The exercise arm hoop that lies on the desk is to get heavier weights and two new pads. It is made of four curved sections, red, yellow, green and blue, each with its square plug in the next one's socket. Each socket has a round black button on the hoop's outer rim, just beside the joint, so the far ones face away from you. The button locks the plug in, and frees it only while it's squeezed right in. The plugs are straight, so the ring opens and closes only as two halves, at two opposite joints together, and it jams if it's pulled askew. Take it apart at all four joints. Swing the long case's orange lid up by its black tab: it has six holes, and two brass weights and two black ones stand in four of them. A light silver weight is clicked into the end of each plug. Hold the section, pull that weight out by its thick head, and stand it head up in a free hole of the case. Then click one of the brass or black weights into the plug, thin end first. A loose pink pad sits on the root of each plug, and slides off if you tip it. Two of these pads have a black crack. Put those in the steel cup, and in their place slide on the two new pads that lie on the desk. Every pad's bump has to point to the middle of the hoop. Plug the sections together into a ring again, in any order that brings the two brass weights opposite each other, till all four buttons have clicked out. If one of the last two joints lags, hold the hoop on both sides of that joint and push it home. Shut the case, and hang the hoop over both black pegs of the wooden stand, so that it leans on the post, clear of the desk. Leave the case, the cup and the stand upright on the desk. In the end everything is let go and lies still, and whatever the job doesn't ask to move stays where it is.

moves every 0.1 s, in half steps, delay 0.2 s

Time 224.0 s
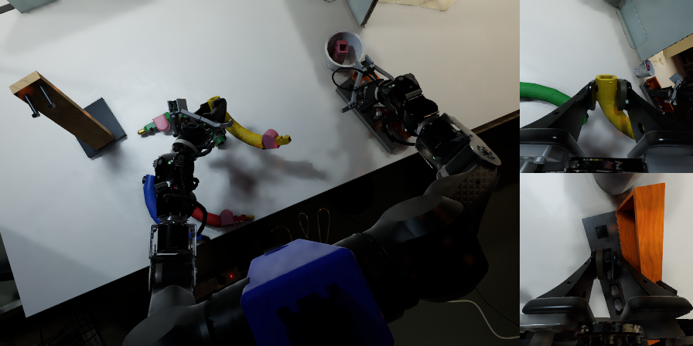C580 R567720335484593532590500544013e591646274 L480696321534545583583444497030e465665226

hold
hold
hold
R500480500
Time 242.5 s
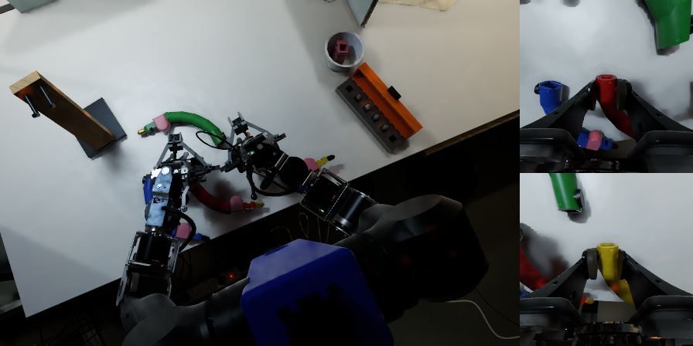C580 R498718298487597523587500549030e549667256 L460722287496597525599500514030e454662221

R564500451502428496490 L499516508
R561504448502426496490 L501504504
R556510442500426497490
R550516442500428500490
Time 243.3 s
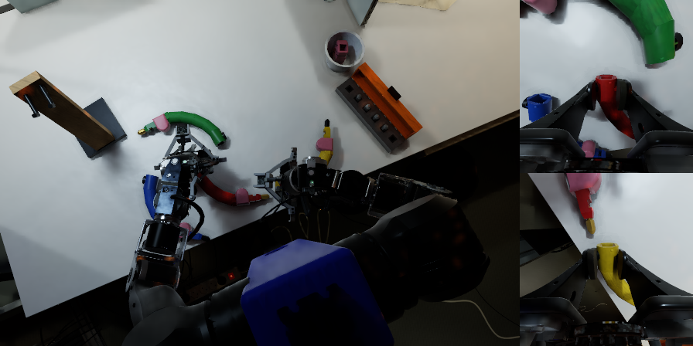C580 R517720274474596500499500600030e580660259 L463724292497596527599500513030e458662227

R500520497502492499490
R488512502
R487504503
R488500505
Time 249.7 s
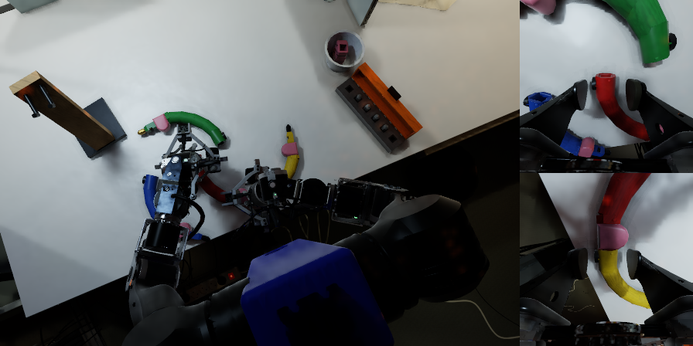C580 R499721268475597497486500599061e563665259 L464722292497597525599499513061e456662227

R464462557497550497500 L398476469499520498500
R450464571499564496500 L367480458499528496500
R442474583500572497500 L368486446500528503500
R439482586499572498500e419490537 L383492442501524507500
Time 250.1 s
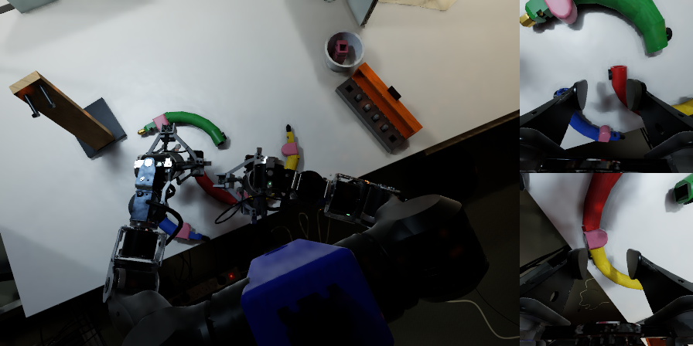C580 R496713276478598502513501599061e558665260 L455715289506597525600494499061e448658223

R439492588499572498500e418482548 L433496452499518508500
R439494596502572496500 L462498464500512513500
R440500590502566499500 L487498482501508507500
R441502579501560502500 L501502486
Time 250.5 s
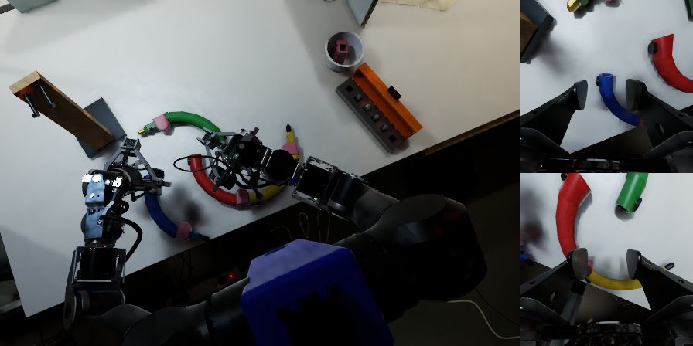C580 R488712290484598509556501583061e545664264 L437713281507596526599497486061e437652216

R456502556500542500500e439466536 L501502492
R467498536500528500500e459470532 L500502494
R485496523503512500500 L500502494
R492494509 L500502494
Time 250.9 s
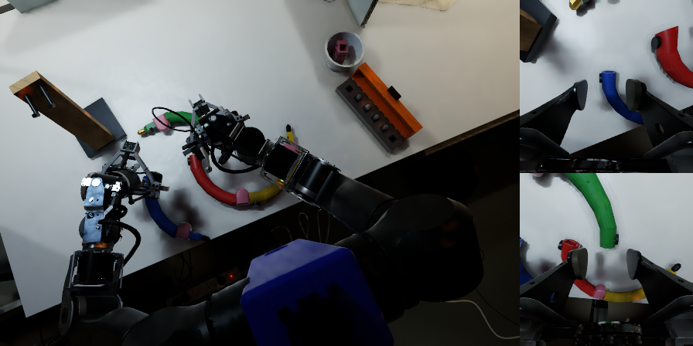C580 R478713305491599514586501551061e529659271 L435712280505596526598500482061e436651214

R496498501 L500502494
R496498501
R497498500
R496496501
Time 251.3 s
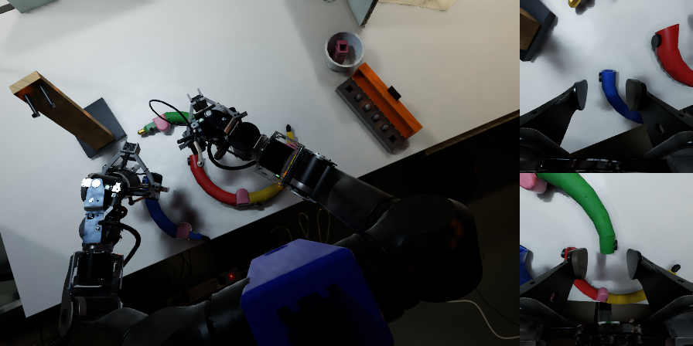C580 R477713307491598516588500548061e527657272 L435712279505596526598500482061e436651214

R497498500
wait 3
R503520503 L500522500
R505542506 L502542499
R508552501 L502550496
R506548498 L509548498
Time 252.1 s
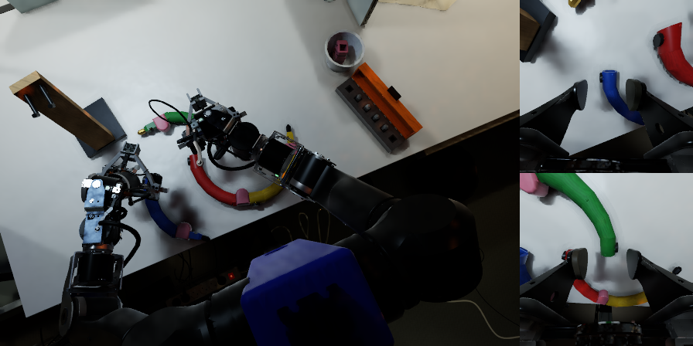C580 R476715308490598517588501548061e527657273 L434714279504596527598501482061e437651214

R500536497 L507538502
R501528502 L506532500
R501514504 L505516503
R502504506 L504506505
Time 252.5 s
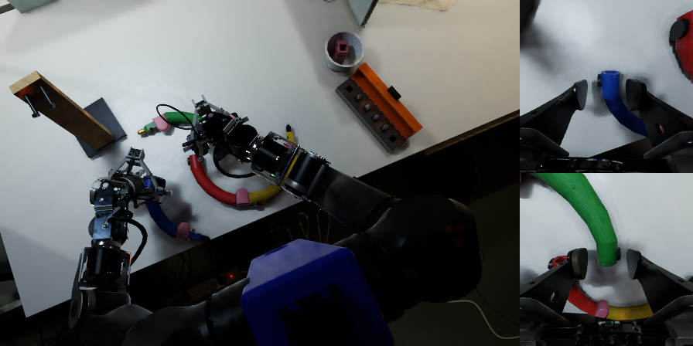C580 R477723307490598515588502547061e525655273 L435722278504597526598501482061e439653216

R501498504 L502500506
L502500506
L502500506
L503500503
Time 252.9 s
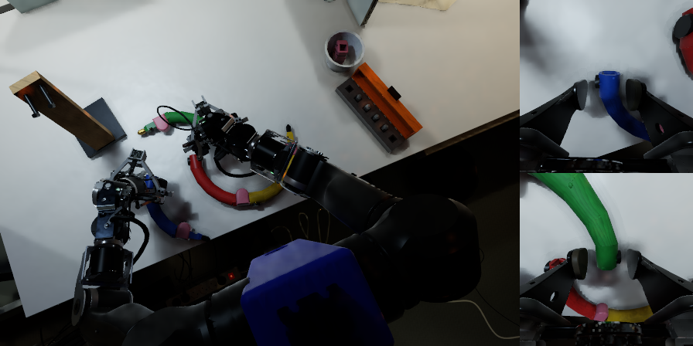C580 R477725308491598516588501548061e524654274 L435724278504597525598500482061e440654216

L503500503
hold
hold
hold
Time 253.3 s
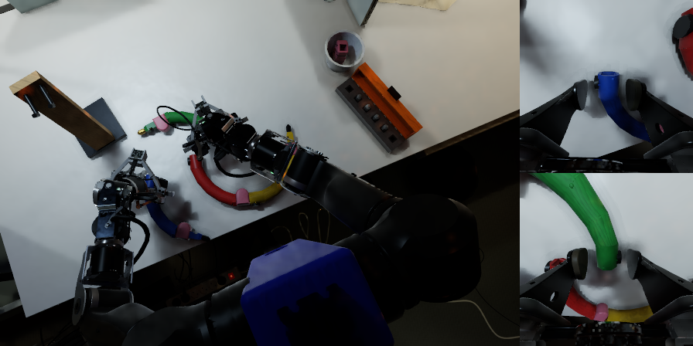C580 R477725308491598516588501548061e524654274 L435724278505597525598500482061e440654216

hold
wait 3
R502500499500502497460 L498500504500502500460
R504500499500502497460 L498498507500502500460
R503502497500502500460 L500498506500502500460
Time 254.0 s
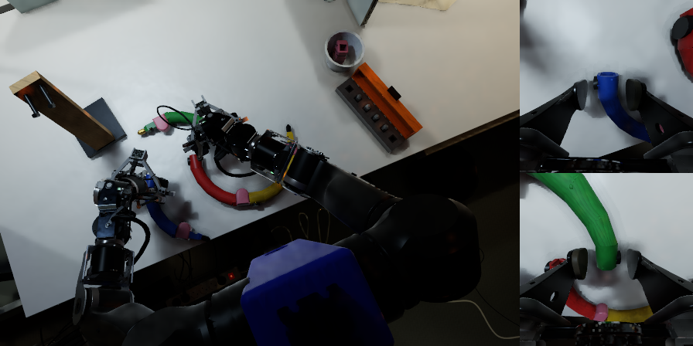C580 R477725308491598516588501548054e524654274 L436725278505597525598500482054e440654217

R502502499500502500471 L501498502500502500470
R500500500500500500471 L501500502500502500470
R500500500500500500471 L500500500500500500470
hold
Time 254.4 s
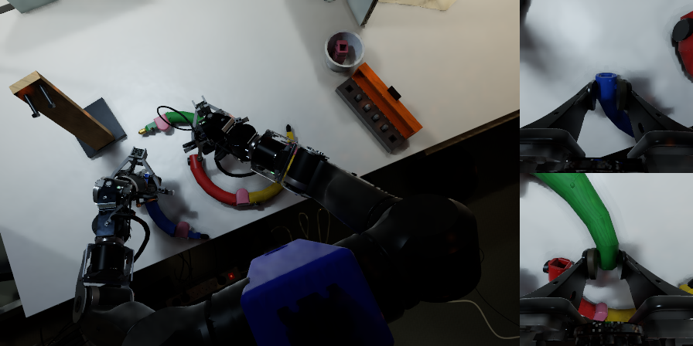C580 R477725308491598516588500548030e524654274 L435724279505597525598500481030e440654217

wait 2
R501484502500498500490 L500486503500502500490
R504468505500494500490 L501472504500504500490
R511468522503474503490 L503474526500522500490
R521472540505456503490 L498486538497536500490
R537488553506444500490 L496492548501540502490
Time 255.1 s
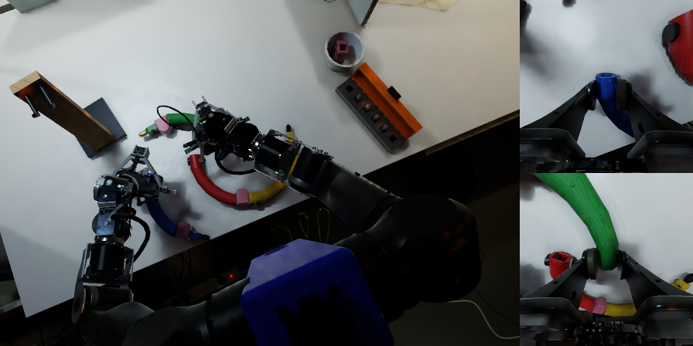C580 R478722307491599513586501551030e527655276 L437722280507597525597499476030e440653218

R540496560506440500490 L504494554506538500490
R532504554503452500490 L504504539504526502490
R525508545502466499490 L501514523503512500490
R510514528502482499490 L504514515e498488528
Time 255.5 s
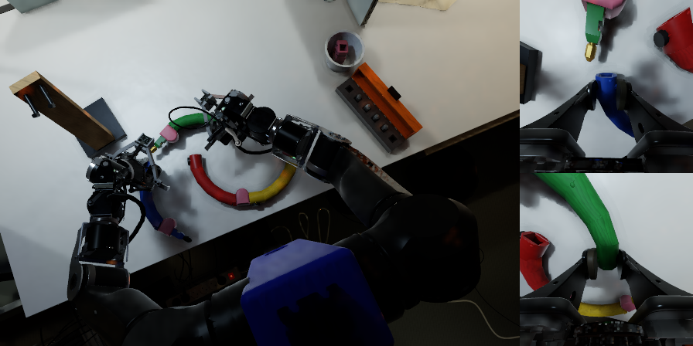C580 R485721315486598510560500580030e534654282 L437722287512597523588500453030e439651227

R499520514503494500490 L507510515e496488527
R491512505 L500500513
R489502496 L498496510
R495500497 L500498503
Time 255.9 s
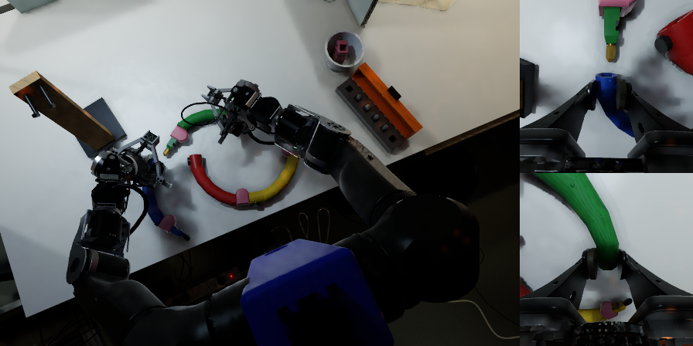C580 R488725320486598510551499586030e533651285 L438725289514597522586500448030e439649232

R495500497 L500498503
R496498498
R495500497
R497500497
R497500497
hold
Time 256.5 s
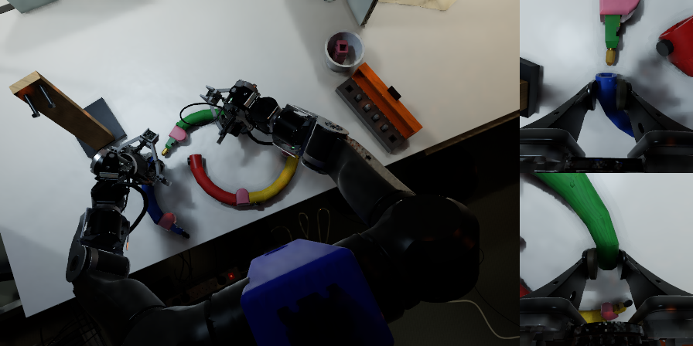C580 R487725320485598510551499586030e532651285 L438724290513597523586500449030e439649232

hold
L511500504
L519500507
L527500519
L530502527
L524500532
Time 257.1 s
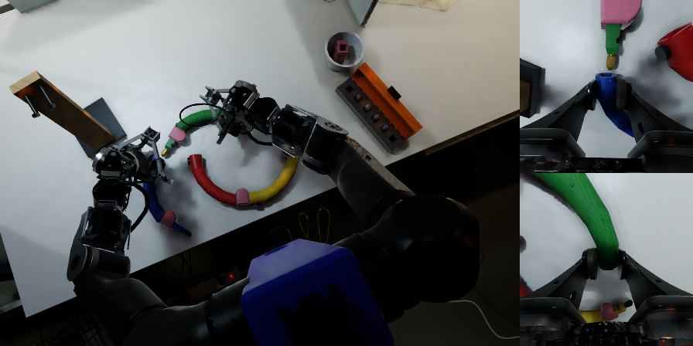C580 R487725320485598510551499586030e532651285 L439724292513596523586501450030e440649233

L519498531e510490536
L519498531e508488535
L513498528
L516498531
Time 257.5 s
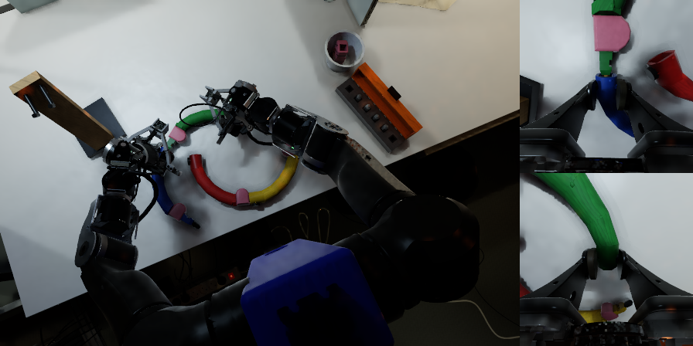C580 R487725320485598510551499586030e532651285 L444724296514596523587499450030e442649238

L520496533
L523496533
L517496530
L511496519
